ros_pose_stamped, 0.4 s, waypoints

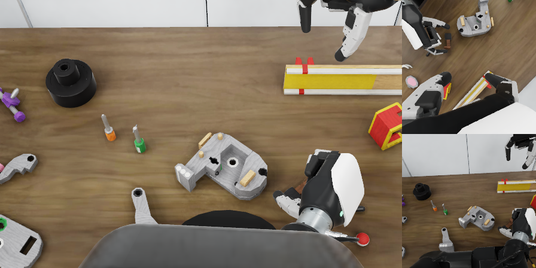R 527 -149 260, -18 23 -96, 78 62 0, 56, tips -5 102 187, -5 177 181, -14 122 115, -33 124 111, -52 127 109. L 396 -129 43, 58 39 -72, 53 -85 -3, 76, tips 9 92 185, 8 186 179, 17 123 114, 36 124 110, 55 127 108. Camera -5 -6 864, 52 5 -85, 0 -100 -6
right_pose: {position: {x: 0.5270, y: -0.1489, z: 0.2598}, orientation: {x: -0.430, y: -0.891, z: -0.064, w: 0.130}}
right_gripper: {position: 0.0563}
right_thumb: {thumb_x: -0.0054, thumb_y: 0.1016, thumb_z: 0.1866}
right_index: {index_x: -0.0047, index_y: 0.1768, index_z: 0.1810}
right_middle: {middle_x: -0.0141, middle_y: 0.1222, middle_z: 0.1147}
right_ring: {ring_x: -0.0333, ring_y: 0.1241, ring_z: 0.1113}
right_little: {little_x: -0.0522, little_y: 0.1274, little_z: 0.1088}
left_pose: {position: {x: 0.3958, y: -0.1294, z: 0.0427}, orientation: {x: -0.892, y: -0.249, z: -0.358, w: 0.118}}
left_gripper: {position: 0.0757}
left_thumb: {thumb_x: 0.0091, thumb_y: 0.0919, thumb_z: 0.1850}
left_index: {index_x: 0.0077, index_y: 0.1863, index_z: 0.1792}
left_middle: {middle_x: 0.0172, middle_y: 0.1234, middle_z: 0.1143}
left_ring: {ring_x: 0.0356, ring_y: 0.1239, ring_z: 0.1103}
left_little: {little_x: 0.0549, little_y: 0.1271, little_z: 0.1075}

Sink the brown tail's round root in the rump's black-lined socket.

right_pose: {position: {x: 0.5270, y: -0.1490, z: 0.2595}, orientation: {x: -0.430, y: -0.891, z: -0.064, w: 0.129}}
right_gripper: {position: 0.0617}
right_thumb: {thumb_x: -0.0055, thumb_y: 0.1019, thumb_z: 0.1866}
right_index: {index_x: -0.0047, index_y: 0.1759, index_z: 0.1809}
left_pose: {position: {x: 0.3979, y: -0.1272, z: 0.0151}, orientation: {x: -0.889, y: -0.260, z: -0.356, w: 0.123}}
left_gripper: {position: 0.0844}
left_thumb: {thumb_x: 0.0092, thumb_y: 0.0926, thumb_z: 0.1850}
left_index: {index_x: 0.0077, index_y: 0.1857, index_z: 0.1792}
